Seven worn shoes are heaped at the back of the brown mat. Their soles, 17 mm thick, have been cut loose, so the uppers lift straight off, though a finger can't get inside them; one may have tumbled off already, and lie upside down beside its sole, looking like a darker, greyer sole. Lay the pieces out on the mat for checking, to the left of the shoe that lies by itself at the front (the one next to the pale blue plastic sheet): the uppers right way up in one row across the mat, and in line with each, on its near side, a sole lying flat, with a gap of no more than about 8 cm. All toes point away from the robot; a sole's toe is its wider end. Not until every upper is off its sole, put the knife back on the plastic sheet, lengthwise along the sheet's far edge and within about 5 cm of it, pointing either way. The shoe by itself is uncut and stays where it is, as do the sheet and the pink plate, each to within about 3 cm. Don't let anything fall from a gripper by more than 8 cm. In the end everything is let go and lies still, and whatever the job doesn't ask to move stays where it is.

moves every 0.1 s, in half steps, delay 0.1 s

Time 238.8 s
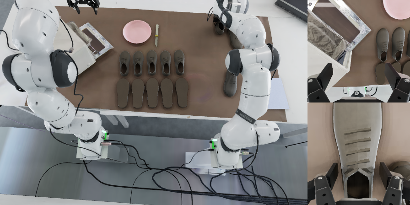C571 R616771490501599514600500495070e606685363 L412697440503600492600496493088e405641326

R502496502
R502496502
R502496502
hold
hold
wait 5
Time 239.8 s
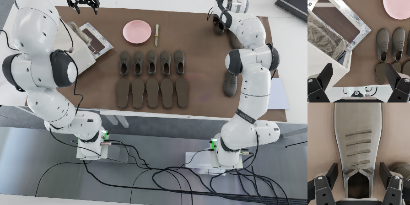C571 R616770491501599514600500495070e606685363 L412697440503600492600496493088e405641326

hold
R502502498498500500460
R500502498498500500460
R500500500500500500460
R500502500500502500460
R500502500500502500460
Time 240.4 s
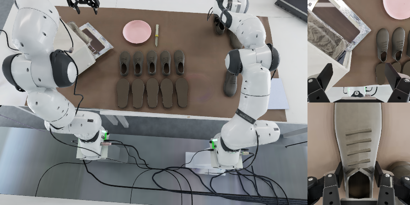C571 R616770491501599514600500495051e606685363 L412697440503600492600496493088e405641326

R500502500500502500460
R500454500500502500460
R500406500
R500408500
R498428500
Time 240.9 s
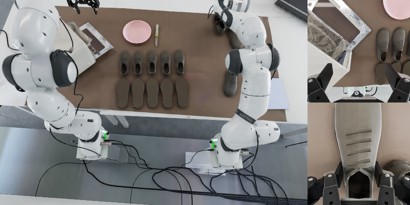C571 R616763491501599513600499496051e606684363 L412697440503600492600496493088e405641326

R498460496
R498484496
R498492496
R498492496
R498492496
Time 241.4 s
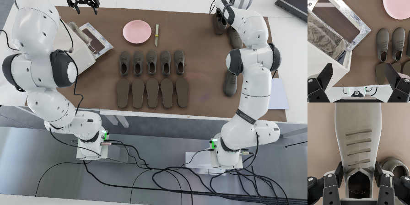C571 R616759491502599513600499495051e607683362 L412697440503600492600496493088e405641326

R498492496
R498492496
R496494496
R496496496
R496500494
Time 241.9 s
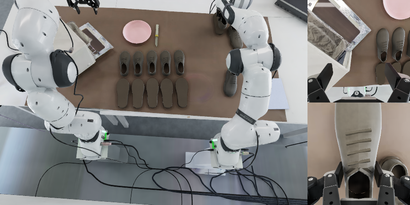C571 R616758491502599514600499494051e607683362 L412697440503600492600496493088e405641326

R498502496
R498504496
R500504496
R502502496
hold
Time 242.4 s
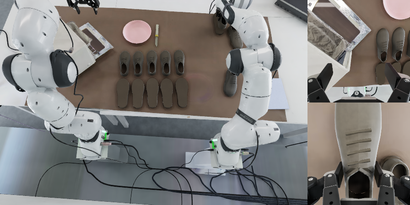C571 R616759491501599513600499495051e607683362 L412697440503600492600496493088e405641326

hold
hold
hold
hold
hold
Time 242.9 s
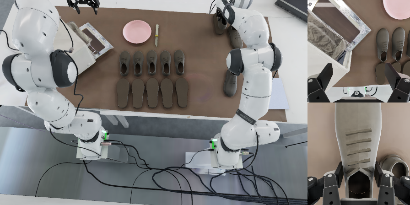C571 R616758490501599513600499494051e606680361 L412697440503600492600496493088e405641326

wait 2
R485500479
R467500452
R453498431500498500490
R444494409
R443492399
R447492395498500500490
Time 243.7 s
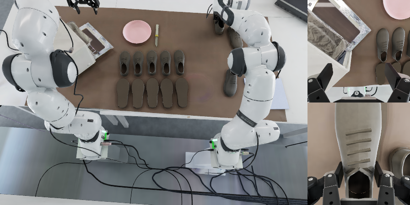C571 R608759482501599514600500496051e604671355 L412697440503600492600496493088e405641326

R462494412
R467496416
R467496418500500500490
R462498414
R469496430
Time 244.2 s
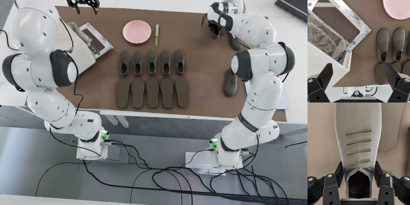C571 R598759467500599513600500498051e601659344 L412697440503600492600496493088e405641326

R467494428
R467492426
R463492422502502500490
R472492436
R472490434
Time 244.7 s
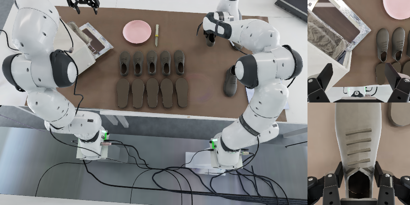C571 R589759453500599513600500500051e600651334 L412697440503600492600496493088e405641326

R472490432
R465492426502502500490
R472490440
R470490438
R470488436
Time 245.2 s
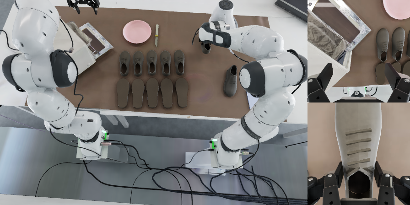C571 R581759440500599512600500501051e600646324 L412697440503600492600496493088e405641326

R465490430
R474488444502504500490
R472488442
R470488440504502502490
R464490434
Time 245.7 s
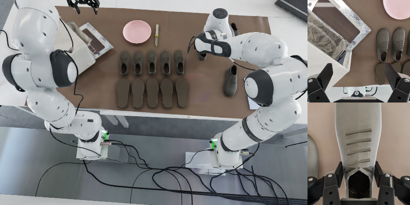C571 R573759427500599512600499503051e600642316 L412697440503600492600496493088e405641326

R472490446
R472498446
R470506446
R468514444
R475512457
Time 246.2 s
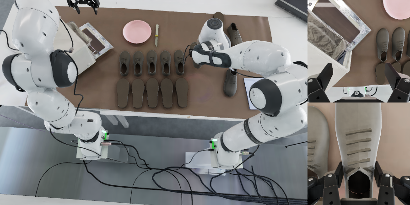C571 R565762413500599513600499504051e601640309 L412697440503600492600496493088e405641326

R489522479
R500526500
R507532512502506502490
R507532520
R506532524500506500490
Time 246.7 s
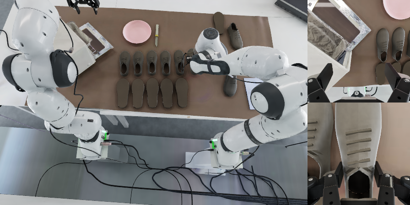C571 R563768407500599513600500504051e601639307 L412697440503600492600496493088e405641326

R504528528500506500490
R504524530502506500490
R504522530502506500490
R504520528502508500490
R506520526502508502490
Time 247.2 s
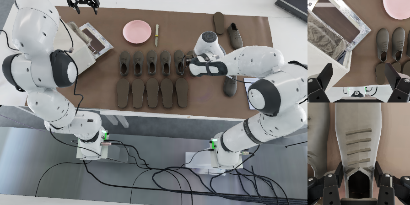C571 R563772407500599513600499504051e600640310 L412697440503600492600496493088e405641326

R506516526502508502490
R506510526500506502490
R506506528500506500490
R506502528500506500490
R506500530502506502490
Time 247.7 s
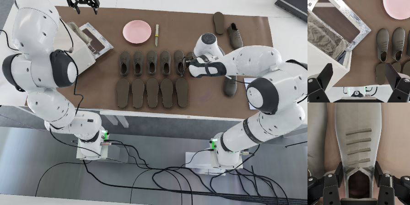C571 R563774407500599513600499504051e599641312 L412697440503600492600496493088e405641326

R506500530502506502490
R506500530502506502490
R506500528500506500490
R504500524
R499500518
R497500510
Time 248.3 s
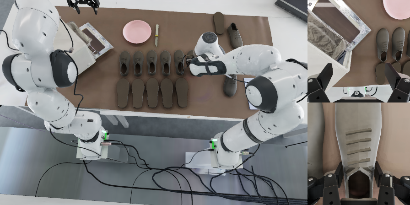C571 R564774410500599514600500502051e599641313 L412697440503600492600496493088e405641326

hold
R498498496
R499498492
R497498492
R498496494
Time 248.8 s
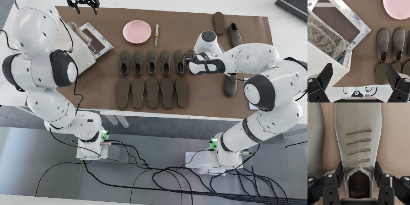C571 R564775411500599514600499502051e598642314 L412697440503600492600496493088e405641326

R500496494
R500496496
R502496496
R502496496
R502496496
R502496496500500502537
R502496496500500502537
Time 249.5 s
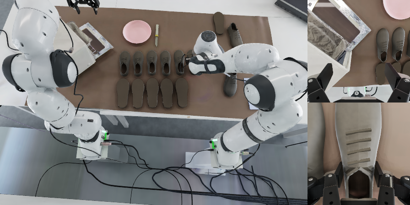C571 R564775411500599513600499502051e598642314 L412697440503600492600496493088e405641326

R500496496500500502537
R500498496500500502529
R500498494500500500517
R500496494
R508456505
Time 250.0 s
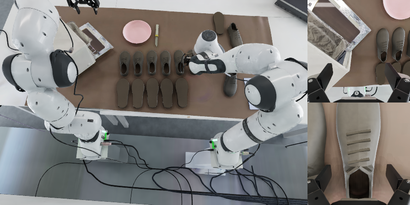C571 R564773411500599514600500502088e599641312 L412697440503600492600496493088e405641326

R517414521
R531414546
R541430570
R547460583502498502500
R541490574
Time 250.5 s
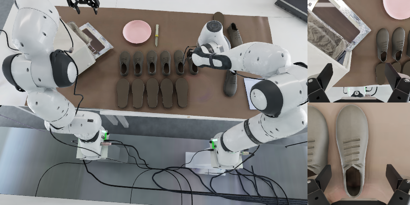C571 R569759417500599515600500500088e602640309 L412697440503600492600496493088e405641326

R539508580
R540520588
R544522599498498498500
R538524590
R540524594
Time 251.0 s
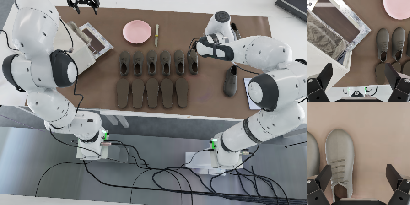C571 R577758429500599516600500498088e601642315 L412697440503600492600496493088e405641326

R540524596500498500500
R545522601
R540522588
R542522590
R542522594500496498500
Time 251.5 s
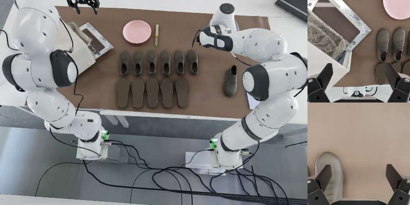C571 R584758442500599517600500497088e600645324 L412697440503600492600496493088e405641326

R547522603
R540524590500498500500
R542526592
R546528595500498500500
R551526603
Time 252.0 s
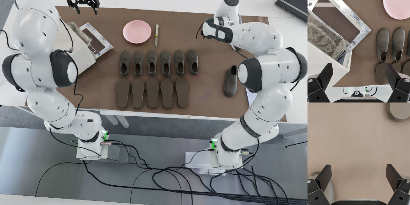C571 R592758455501598518600500496088e600650333 L412697440503600492600496493088e405641326

R544526589
R544528593500496500500
R544528595
R549528603502498500500
R544528589
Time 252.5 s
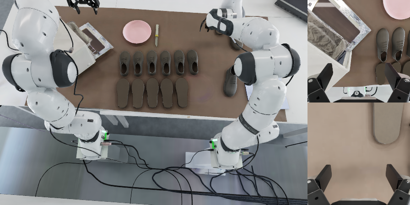C571 R600758468501598519600500495088e601657342 L412697440503600492600496493088e405641326

R546530593
R546532595
R551530601500496500500
R544532591
R542538586
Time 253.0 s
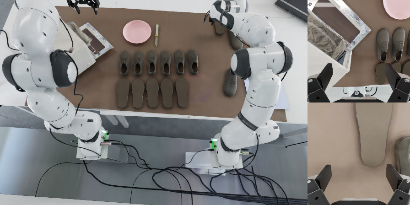C571 R608757481502598520600499494088e603666351 L412697440503600492600496493088e405641326

R535540578
R531540570
R528538562502496502500
R524536555
R521536547
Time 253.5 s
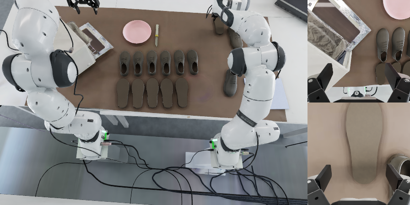C571 R613759490503598521600499493088e605676358 L412697440503600492600496493088e405641326

R519534539
R518534537
R518534535
R518534535
R516534531
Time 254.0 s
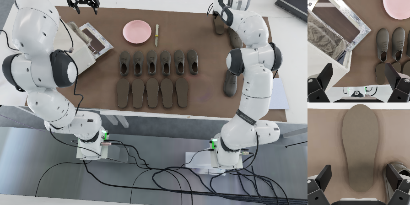C571 R615760494503598521600498493088e606681361 L412697440503600492600496493088e405641326

R514534525
R511534521
R509532517
R507530514
R507530514
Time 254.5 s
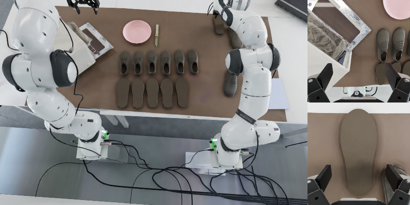C571 R615760496503598521600498494088e607684363 L412697440503600492600496493088e405641326

R509528511
R507520510
R503510508
R498500504
R496494500
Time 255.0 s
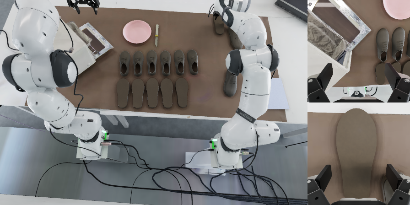C571 R617765498501598521600500495088e608688364 L412697440503600492600496493088e405641326

R496494496
R498496496
R500498494
R500498494
R500498494
R500498494
R500498494
R500498494
R500518494
R500534494
R500546496
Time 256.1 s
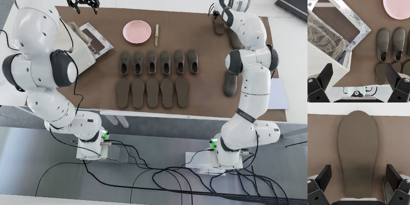C571 R616765498501598520600500496088e608688365 L412697440503600492600496493088e405641326

R502550500
R502546506
R503542508
R501536508
R501532510
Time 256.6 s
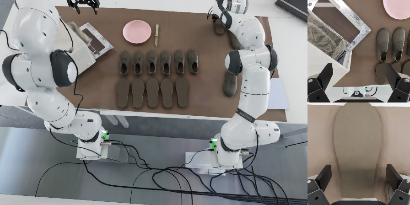C571 R616771496501598519600500495088e608689365 L412697440503600492600496493088e405641326

R501530510
R501530510
R501528510
R501522510
R499518510
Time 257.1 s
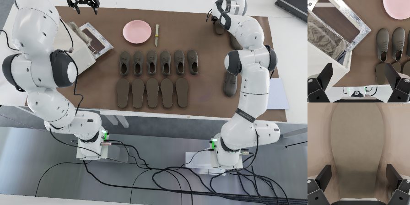C571 R616775496501598519600500495088e608690365 L412697440503600492600496493088e405641326

R499514508
R499512508
R501512508
R501512508
R500510506
R498508504
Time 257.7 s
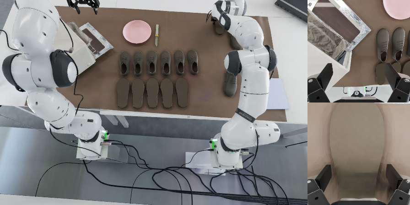C571 R616776497501598520600500495088e608691366 L412697440503600492600496493088e405641326

R498504504
hold
hold
hold
hold
R500498502500500500460
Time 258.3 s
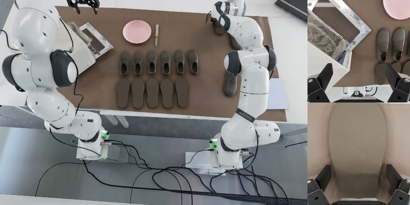C571 R616777497501598521600500495088e608691366 L412697440503600492600496493088e405641326

R500498502500500500460
R500496502500500500460
R502496500500500500460
R502448500500500500460
R502400500500500500460
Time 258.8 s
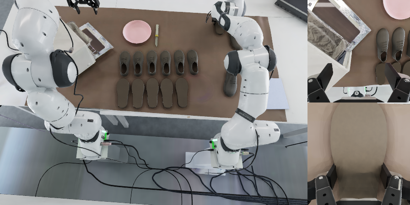C571 R616776498501598521600500495068e608690365 L412697440503600492600496493088e405641326

R502404500500500500460
R504424494
R505460492
R507488492
R507498492
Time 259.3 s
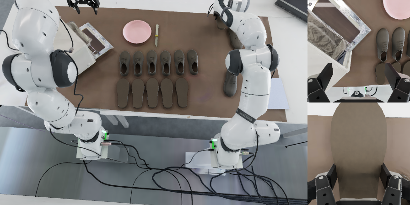C571 R615764499500597522600500496068e608687364 L412697440503600492600496493088e405641326

R507498492
R508498494
R508496495
R508496497
R506496498
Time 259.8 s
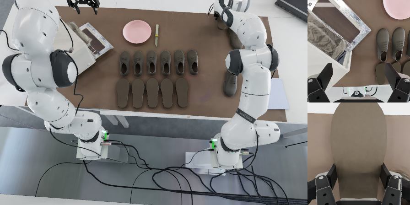C571 R616765498501598521600500495068e608687364 L412697440503600492600496493088e405641326

R502496498
R500496498
R500496498
R500496498
hold
hold
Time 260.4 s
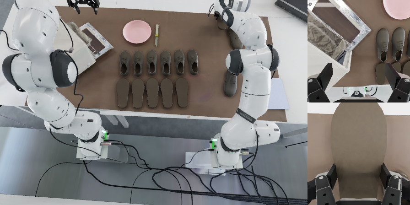C571 R616764498501598521600500495068e608687364 L412697440503600492600496493088e405641326

hold
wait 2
R490496473
R480490445
R471482420
R475482427
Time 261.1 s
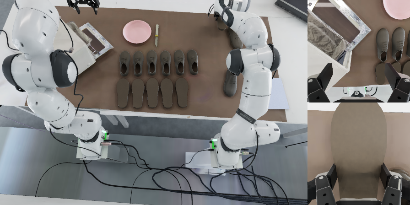C571 R614764494501598521600500496068e607682361 L412697440503600492600496493088e405641326

R475484415
R476488407498502498490
R474496401
R479498415
R476496413
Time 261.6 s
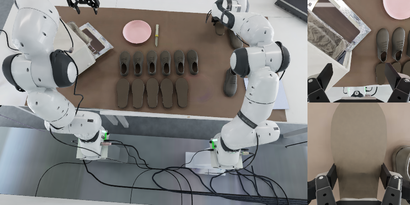C571 R608761480500598519600500498068e604667352 L412697440503600492600496493088e405641326

R476494411
R474494405502504500490
R481494421
R479490419
R479490417
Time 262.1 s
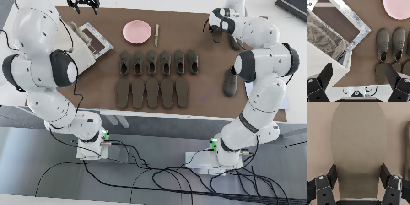C571 R603761465500599517600500499068e603656341 L412697440503600492600496493088e405641326

R474490411
R479492425
R477490421504504500490
R477488419
R475488415502504500490
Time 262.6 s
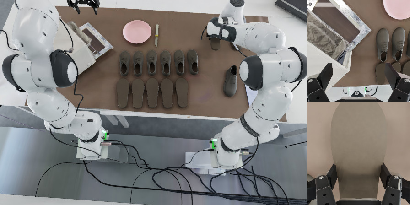C571 R597761450500599516600500500068e602649331 L412697440503600492600496493088e405641326

R480488431
R477486429504504500490
R475486427506504500490
R471486418506504500490
R476486431506506502490
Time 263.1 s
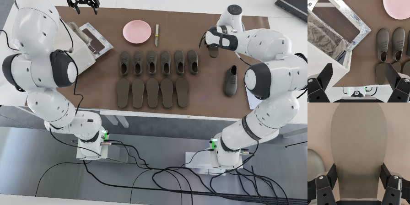C571 R592761435501599515600499501068e603644320 L412697440503600492600496493088e405641326

R473484428506506502490
R473484428506504502490
R469486420504504502490
R474486436506504502490
R474486434506504502490
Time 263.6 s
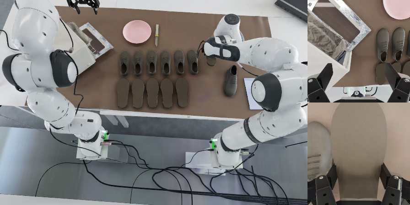C571 R586761420500599513600499501068e605640309 L412697440503600492600496493088e405641326

R473486430506504502490
R469486422506504502490
R474484438506506502490
R472484436508506501490
R472482432508504501490
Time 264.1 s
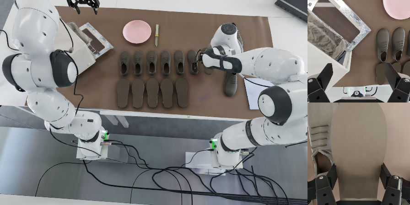C571 R581761406500599512600499502068e607638298 L412697440503600492600496493088e405641326

R467484424506504502490
R472484438506504502490
R472482436506504502490
R472482432506506502490
R469482424506506502490
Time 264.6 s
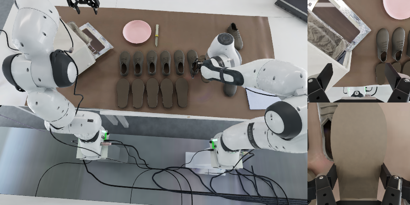C571 R576761392500599512600499503068e609637287 L412697440503600492600496493088e405641326

R474482436506506502490
R472480432506504502490
R471478428504504502490
R465478420504506504490
R470478434504506504490
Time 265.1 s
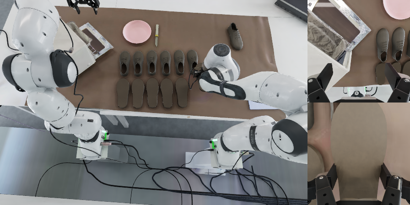C571 R571761378502599512600497504068e612638276 L412697440503600492600496493088e405641326

R468492434504506506490
R466504432505508508490
R461516428503508508490
R464510444505508508490
R470518470505508510490
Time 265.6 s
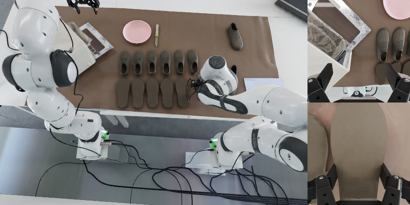C571 R567765364504599511600495505068e615640268 L412697440503600492600496493088e405641326

R478524493507508510490
R480528503505508510490
R480530507503508510490
R479528511503508508490
R479524515503508508490
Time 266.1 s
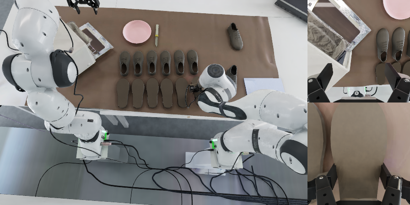C571 R567771361503599513600497505068e615640268 L412697440503600492600496493088e405641326

R479520515503508508490
R481518517502508506490
R483516517502508506490
R485516519502510506490
R485512519502510506490
